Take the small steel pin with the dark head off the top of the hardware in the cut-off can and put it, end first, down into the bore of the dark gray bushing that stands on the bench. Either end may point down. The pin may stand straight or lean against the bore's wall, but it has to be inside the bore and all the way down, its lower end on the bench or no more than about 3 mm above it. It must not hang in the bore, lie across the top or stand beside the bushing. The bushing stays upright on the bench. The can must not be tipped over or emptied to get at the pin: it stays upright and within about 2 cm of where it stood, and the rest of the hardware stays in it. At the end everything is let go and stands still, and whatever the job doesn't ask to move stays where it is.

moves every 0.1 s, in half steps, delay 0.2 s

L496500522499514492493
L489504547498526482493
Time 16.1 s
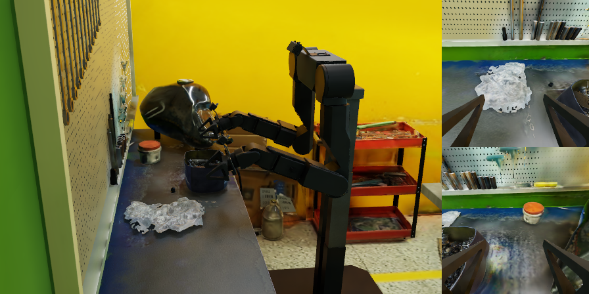C520 R478670750407535488488503599099e592682774 L489670642407537493492499600099e605682641

L482492552496532481488
L476482558498534486493
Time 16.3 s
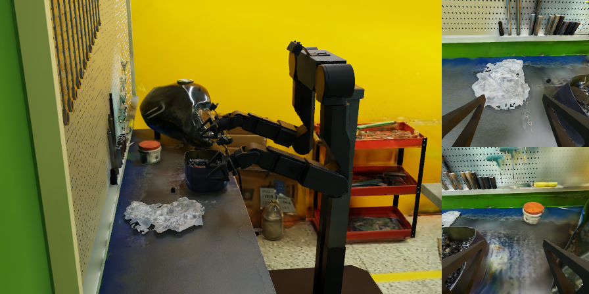C520 R478670750407535488488503599099e592682774 L489672644410543498497499600094e604682640

L478488552496532485489
L482498552494532481493
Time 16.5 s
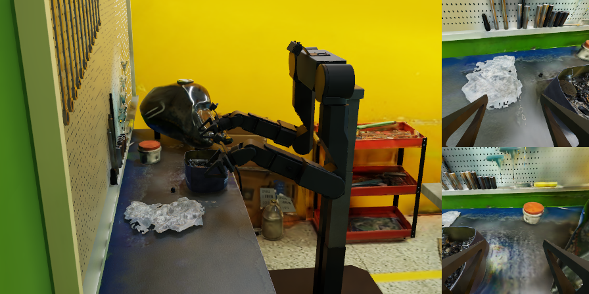C520 R478670750407535488488503599099e592682774 L488671650413549508509499600087e600681637

L480500552492534481488
L480498550492534481492
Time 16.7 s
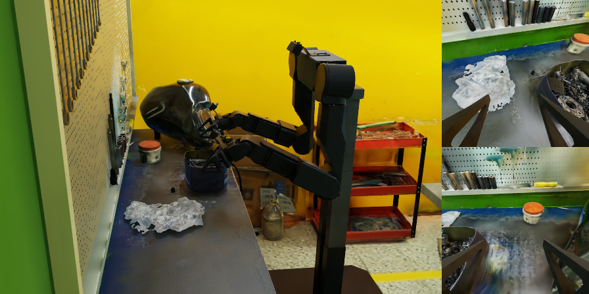C520 R478670750407535488488503599099e592682774 L487670655418555517520500598079e595680633

L481498546492532483488
L481500546490532483493
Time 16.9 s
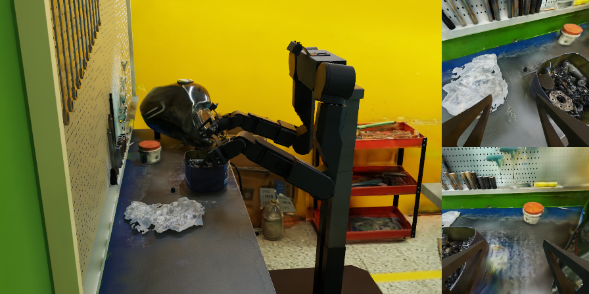C520 R478670750407535488488503599099e592682774 L486670661425561526532500595071e589678631

L483504546488532483489
L481502546490534483493
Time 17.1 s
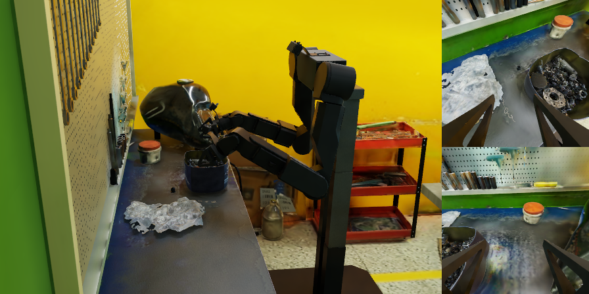C520 R478670750407535488488503599099e592682774 L485670666432566532543500590063e583677629

L483502544488534483488e422456459
L480502538485532486492e420448455
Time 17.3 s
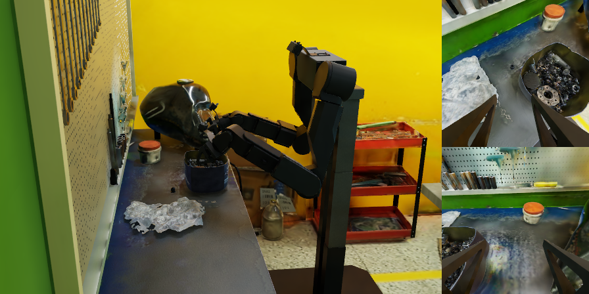C520 R478670750407535488488503599099e592682774 L484670671441571537554500584056e576674627

L484504533481532486488
L486506537484532484493
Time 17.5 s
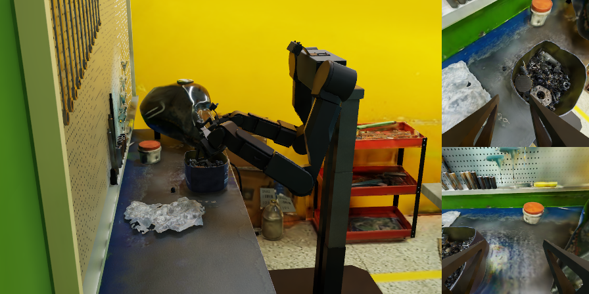C520 R478670750407535488488503599099e592682774 L483670676450576542564499577048e569671624

L485506543483534486488e420440475
L483502544483532488492e416430475
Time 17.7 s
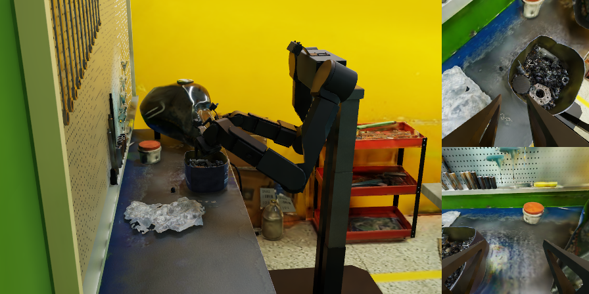C520 R478670750407535488488503599099e592682774 L482670678456580542570501572042e564667621

L483504526477534491488
L485508525481532488493
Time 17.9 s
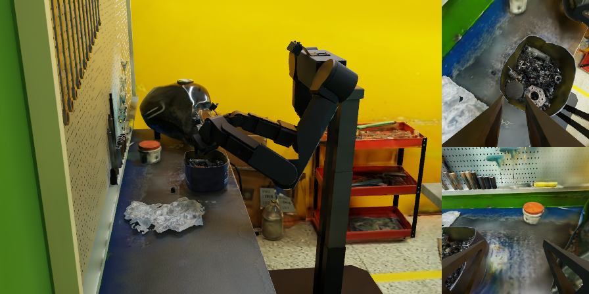C520 R478670750407535488488503599099e592682774 L481670685468584544580500560032e555661620

L487510531481530488493e427432502
L488504541483532490500e423424506
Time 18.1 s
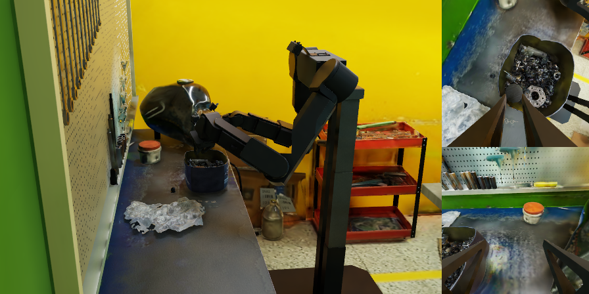C520 R478670750407535488488503599099e592682774 L480670687475588540587501550024e547654618

L485500529478534496500
L483504524479532494500
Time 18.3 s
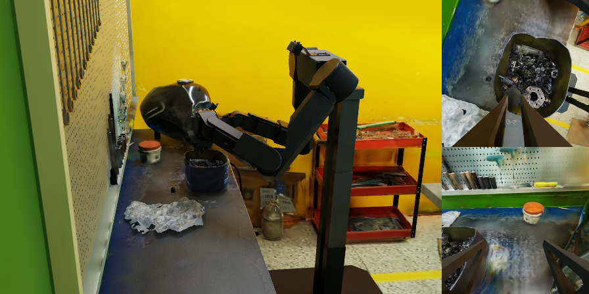C520 R478670750407535488488503599099e592682774 L480671691484591538592500539020e541649619

L490508535481534494500e436430531
L490506537482534496500e436422533
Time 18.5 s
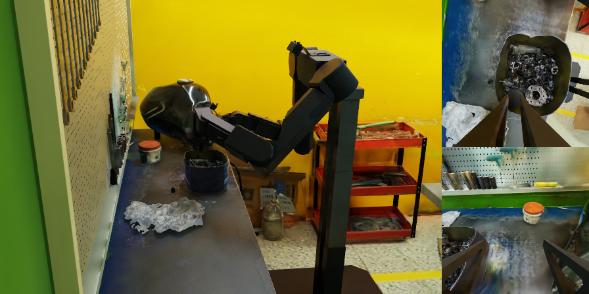C520 R478670750407535488488503599099e592682774 L479671693489594533596502528019e535642620

L484506518478532500500
L486512521480530498500
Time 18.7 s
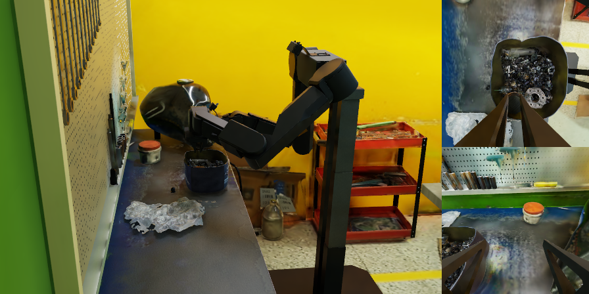C520 R478670750407535488488503599099e592682774 L479672697495596529599501514019e529636623

L493518527482532498500e454438549
L491516525482532500500e454430551
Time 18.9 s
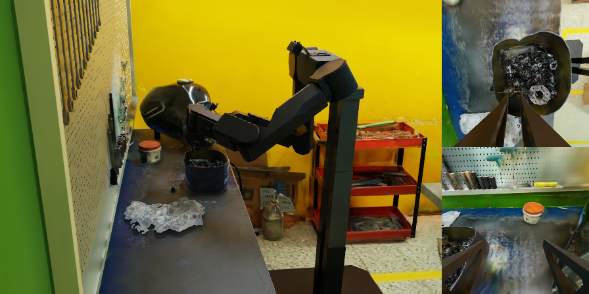C520 R478670750407535488488503599099e592682774 L477671698497597524600502506019e525631625

L483514508477532504500
L487518513482532502500
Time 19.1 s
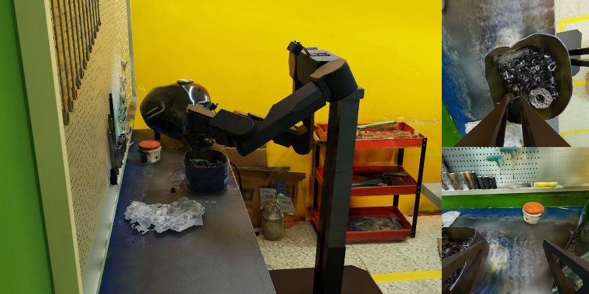C520 R478670750407535488488503599099e592682774 L478674702501598518599501490019e520625631

L493528513481534504500e474456557
L491524509483532506500e476452552
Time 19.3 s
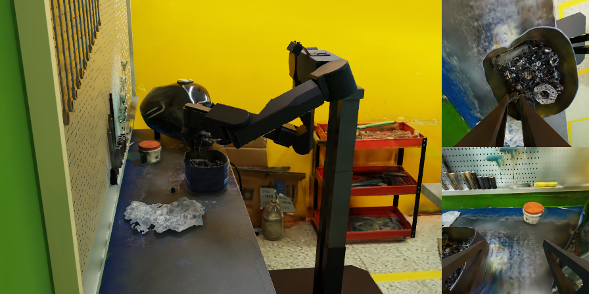C520 R478670750407535488488503599099e592682774 L477675703502599511597501477019e517620636

L485506494485518506500
L488504499489516505500
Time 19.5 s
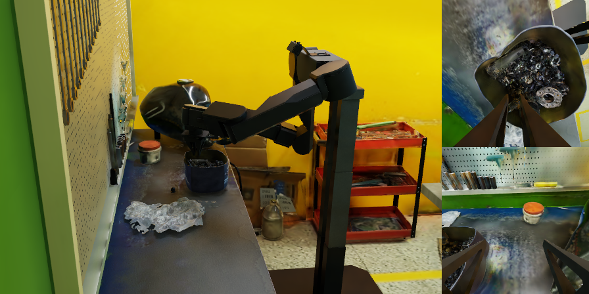C520 R478670750407535488488503599099e592682774 L478679705502600507593501464019e515617641

L494512499489524505500
L495510508492520503500e491480531
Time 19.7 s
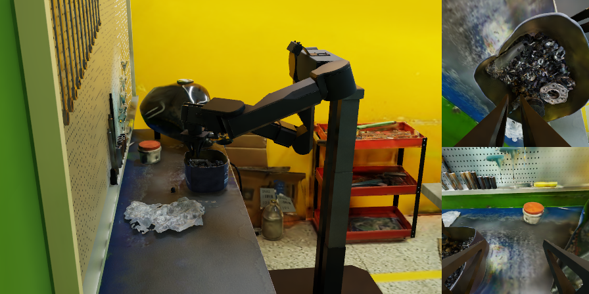C520 R478670750407535488488503599099e592682774 L476679705500600503592501460019e514614643

L495508510493524505500e491478529
L488506497487532511500
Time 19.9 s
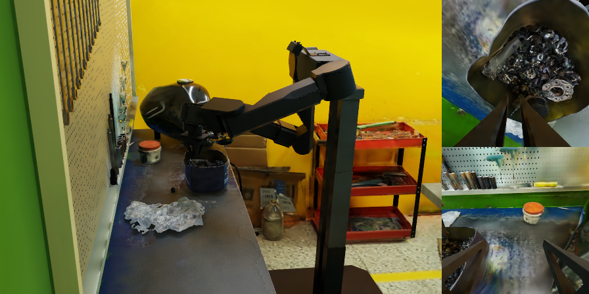C520 R478670750407535488488503599099e592682774 L477682705499600500587501451019e513614646

L496498504494520503500
L501500512496522504500
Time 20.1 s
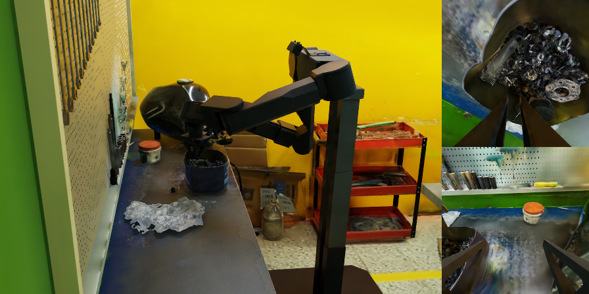C520 R478670750407535488488503599099e592682774 L476683705497600498583501444019e513613648

L499504508495532506500e494476521
L507502513500520500500e495476513
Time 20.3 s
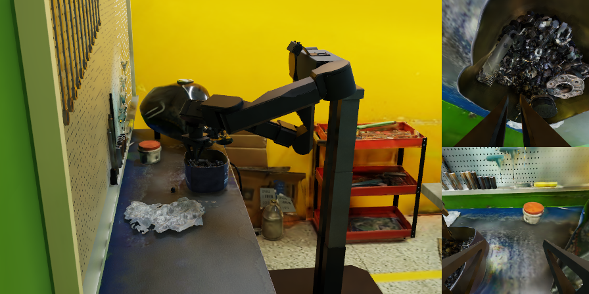C520 R478670750407535488488503599099e592682774 L475684703494600493577501436019e512612649

L498490502493510505500
L497488508
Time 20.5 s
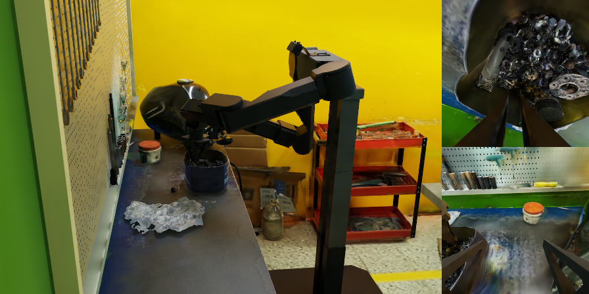C520 R478670750407535488488503599099e592682774 L476686704494600495571501430019e512612650

L499492508
L499492508
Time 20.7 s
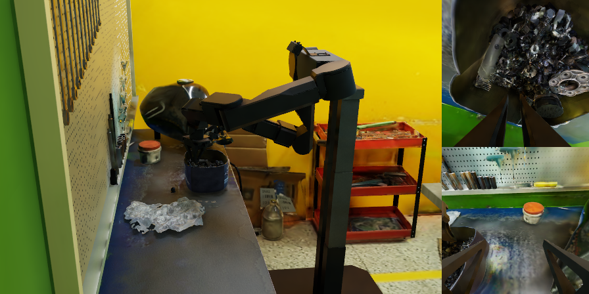C520 R478670750407535488488503599099e592682774 L476685703492599493570500428019e512610651

L499492508
L497492508
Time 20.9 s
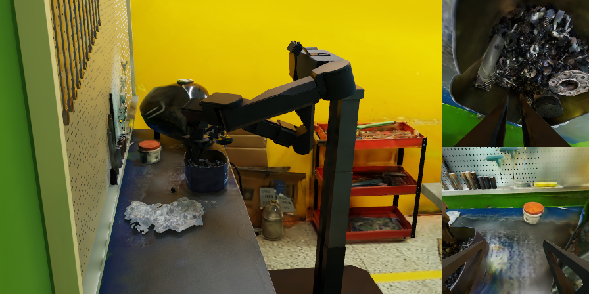C520 R478670750407535488488503599099e592682774 L476685704492599493570500428019e512610651

L499494506
hold
hold
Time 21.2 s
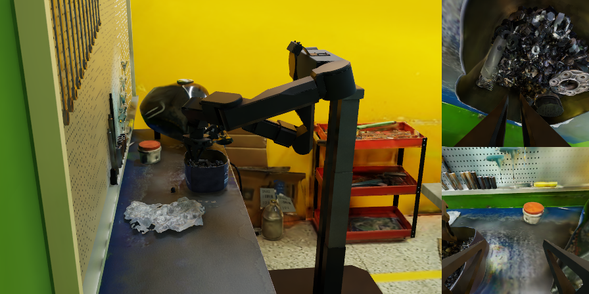C520 R478670750407535488488503599099e592682774 L475685704492599493569501428019e512610651

hold
L502514502
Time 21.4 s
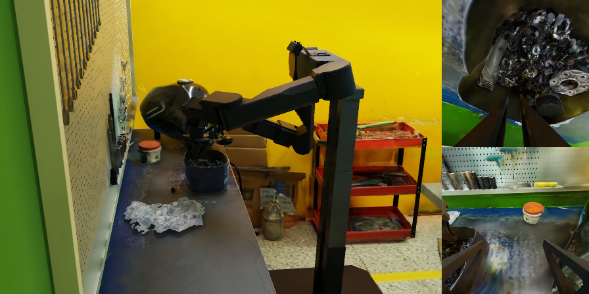C520 R478670750407535488488503599099e592682774 L475684705492599493569501428019e512610651

L504526504500502500500
L506538503e498496518
L514544502498502498500e498494520
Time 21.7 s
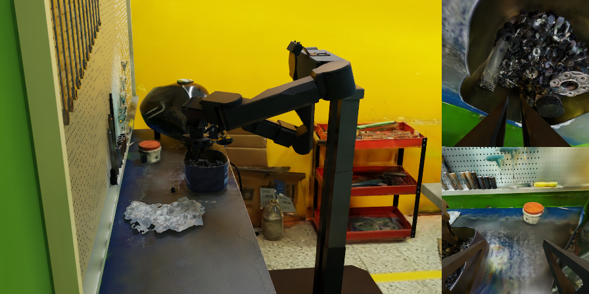C520 R478670750407535488488503599099e592682774 L475685705492600494569502428019e512610652

L509528491492504499500
L497514494
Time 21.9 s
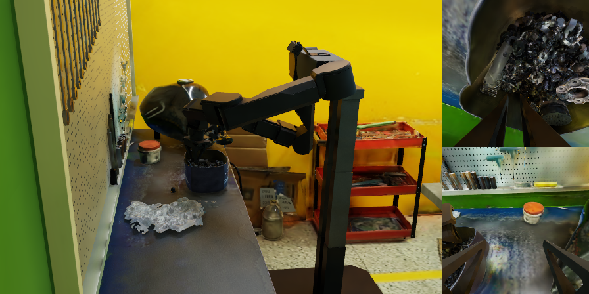C520 R478670750407535488488503599099e592682774 L475687707491600496569503428019e512610653

L496516498
L498518496e498490514
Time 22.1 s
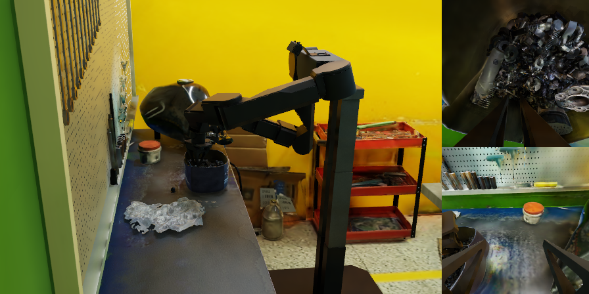C520 R478670750407535488488503599099e592682774 L477691706493600495568501427019e512609654

L499522492e498488514
L497518488
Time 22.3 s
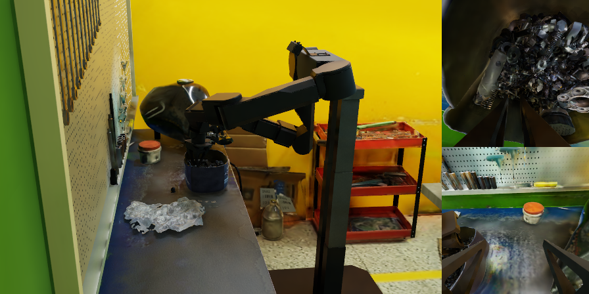C520 R478670750407535488488503599099e592682774 L477691707492600495568502426019e511609655

L493512491
L495516493
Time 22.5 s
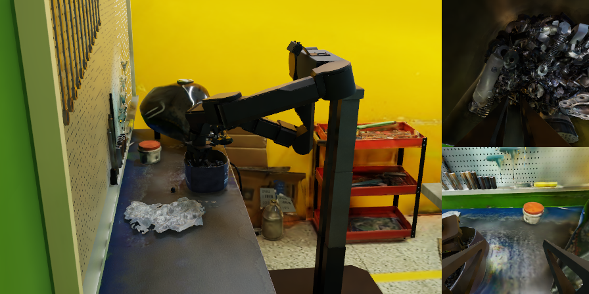C520 R478670750407535488488503599099e592682774 L478693707493600495567501426019e511608656

L495520491
L499520492
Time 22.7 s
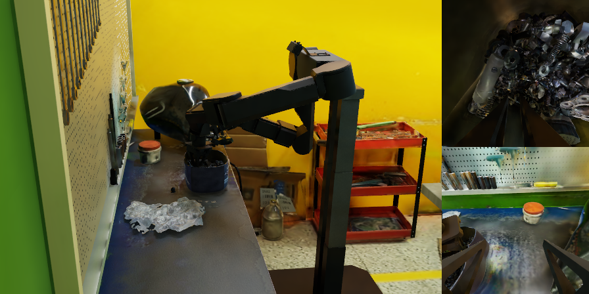C520 R478670750407535488488503599099e592682774 L477694707493600495567501426019e511608657

L501516490e499498508
L501514492e499496506
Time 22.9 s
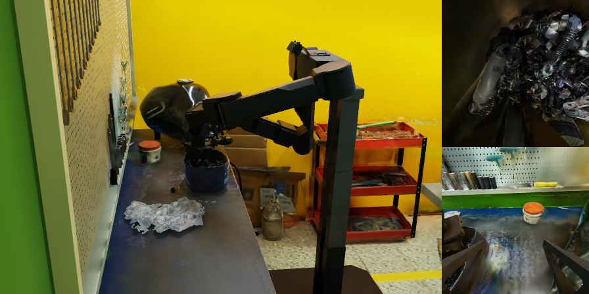C520 R478670750407535488488503599099e592682774 L477694707492600495567502426019e511608657

L501508492
L497506494
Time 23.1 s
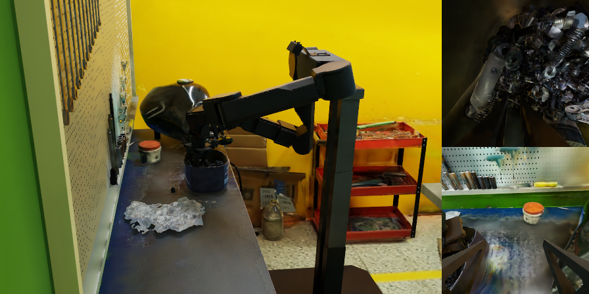C520 R478670750407535488488503599099e592682774 L477695707492600495567501426019e511608658

L497506492
L497506494
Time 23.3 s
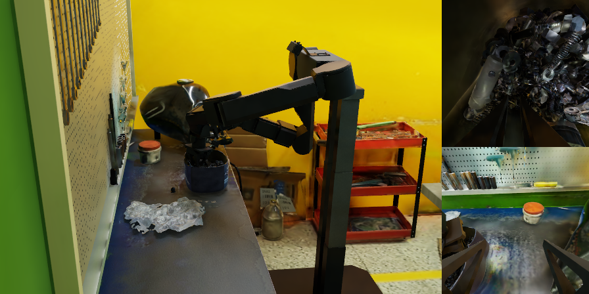C520 R478670750407535488488503599099e592682774 L477696707492600494567501426019e511608658

L499506494
L497506492
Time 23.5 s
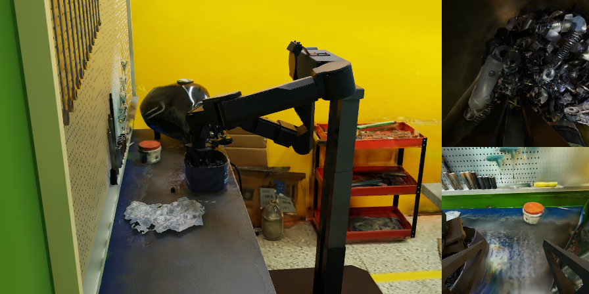C520 R478670750407535488488503599099e592682774 L477696707492600494567501426019e511608658

L497502492
L497500490
L495500487
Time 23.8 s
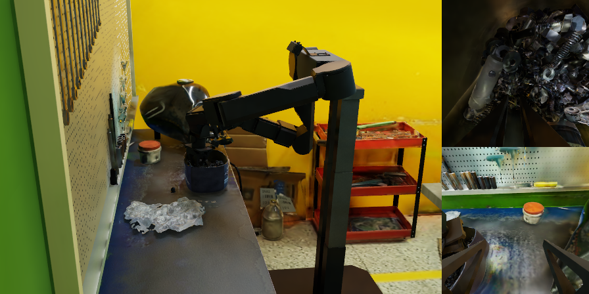C520 R478670750407535488488503599099e592682774 L477696707493600494567501426019e511608658

L493498487
L494500485
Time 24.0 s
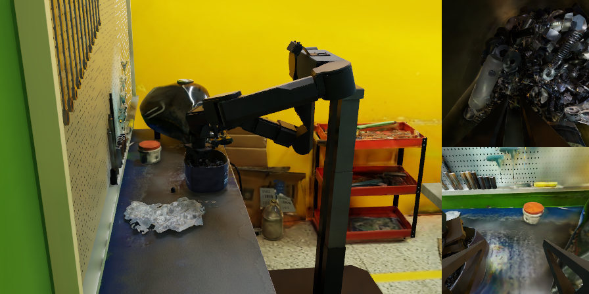C520 R478670750407535488488503599099e592682774 L477696707493600494567501426019e511608658

L492500485
L494504485
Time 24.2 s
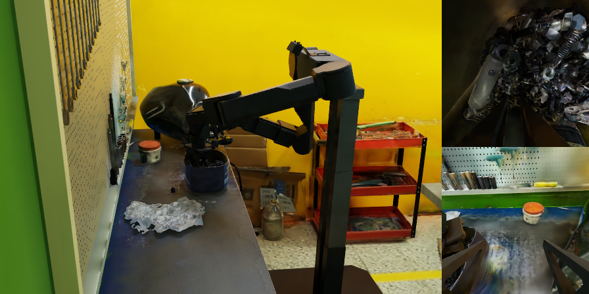C520 R478670750407535488488503599099e592682774 L477696707493600494567501426019e511607658

L494506485
L494508485e498490500
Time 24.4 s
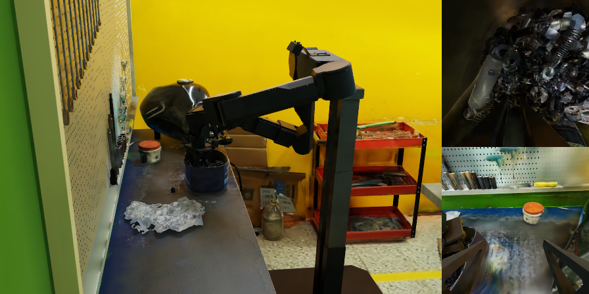C520 R478670750407535488488503599099e592682774 L477696707493600495567501426019e511607658

L494512485e498492502
L500500500500500500500
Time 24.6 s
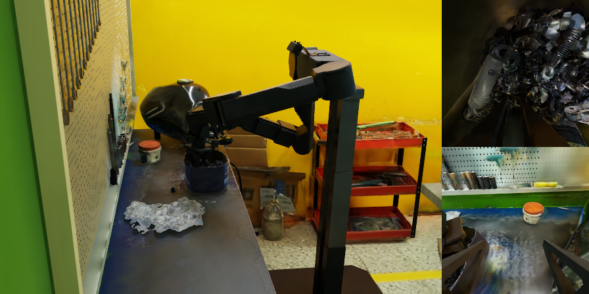C520 R478670750407535488488503599099e592682774 L477696707493600495567501426019e511607659

hold
hold
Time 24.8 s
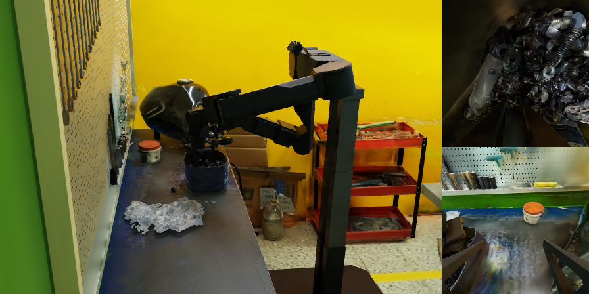C520 R478670750407535488488503599099e592682774 L477696707493600495567501425019e511606659

L500498498
L502496498
L502496498
L504498500
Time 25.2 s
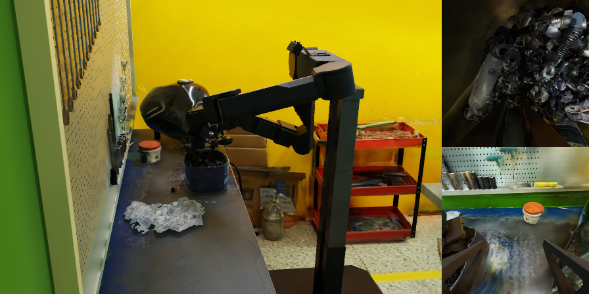C520 R478670750407535488488503599099e592682774 L477696707493600495567501425019e511606659

hold
L502498498500500500495
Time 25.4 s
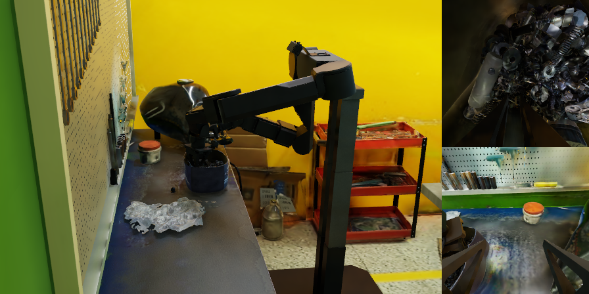C520 R478670750407535488488503599099e592682774 L477696707492600494567501426019e511606659

L502498500500500500495
L504498500502500498494
L502498500502500498495
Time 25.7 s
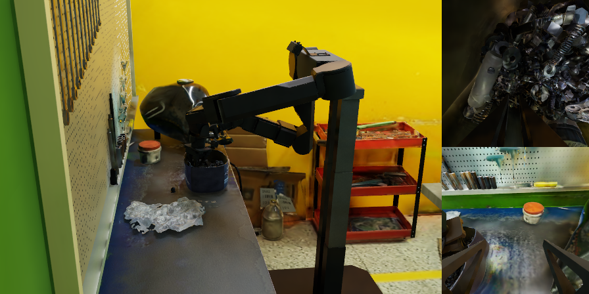C520 R478670750407535488488503599099e592682774 L477696707492599494567501426015e511606659

L500498498500500500495
L498498500500500502495
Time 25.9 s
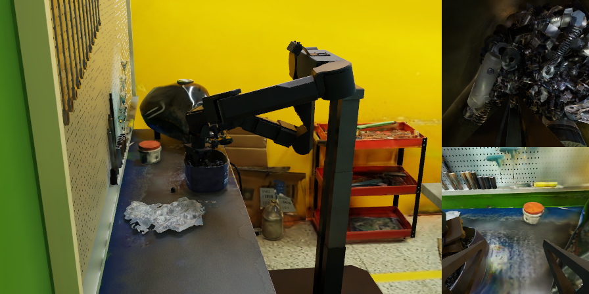C520 R478670750407535488488503599099e592682774 L477696707493600494567501426011e511606659

L500498502500500500495
hold
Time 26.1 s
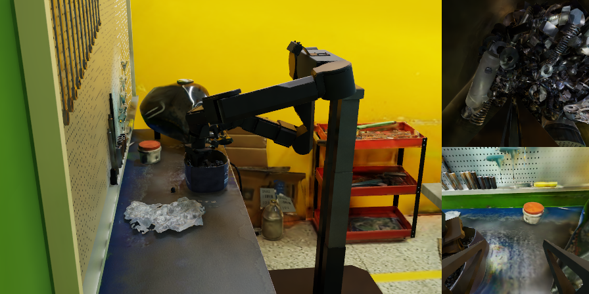C520 R478670750407535488488503599099e592682774 L477696706493600494567501426005e511606659

hold
hold
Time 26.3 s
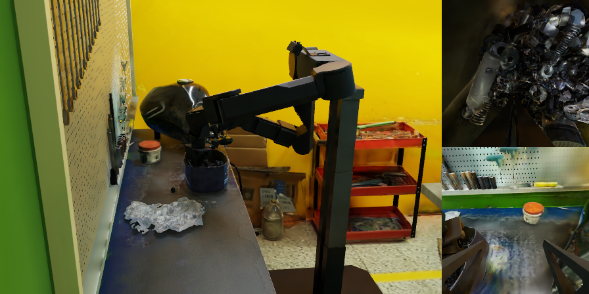C520 R478670750407535488488503599099e592682774 L477696706492600494567501426002e511606659

L500498502500500500507
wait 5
L500464502505494494500
L500428502509486489500
L483414494515478492500
L482426484517472490500
